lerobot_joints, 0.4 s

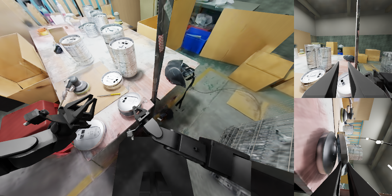R joints -5 17 66 -111 77 11 28, 391 96 59, 76 65 -7, 4 6 100, 14. L joints 1 -82 -62 131 49 20 54, 367 231 205, 73 -62 29, -64 -77 0, 23. Torso joints 140. Base. Camera 215 27 461, 51 1 -86, -1 -100 -1
{"right_j1.pos": -5.3, "right_j2.pos": 17.1, "right_j3.pos": 65.9, "right_j4.pos": -111.2, "right_j5.pos": 77.3, "right_j6.pos": 11.3, "right_j7.pos": 27.6, "right_grip.pos": 14, "left_j1.pos": 0.8, "left_j2.pos": -82.2, "left_j3.pos": -62.0, "left_j4.pos": 131.1, "left_j5.pos": 49.4, "left_j6.pos": 19.6, "left_j7.pos": 53.8, "left_grip.pos": 23, "t1.pos": 140.0, "forward.pos": 0.0, "left.pos": 0.0, "turn_left.pos": 0.0}

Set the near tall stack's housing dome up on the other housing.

{"right_j1.pos": -6.3, "right_j2.pos": 13.8, "right_j3.pos": 63.3, "right_j4.pos": -118.9, "right_j5.pos": 67.7, "right_j6.pos": 37.7, "right_j7.pos": 31.1, "right_grip.pos": 27, "left_j1.pos": 0.8, "left_j2.pos": -82.2, "left_j3.pos": -62.0, "left_j4.pos": 131.1, "left_j5.pos": 49.4, "left_j6.pos": 19.6, "left_j7.pos": 53.8, "left_grip.pos": 24, "t1.pos": 140.0, "forward.pos": 0.0, "left.pos": 0.0, "turn_left.pos": 0.0}
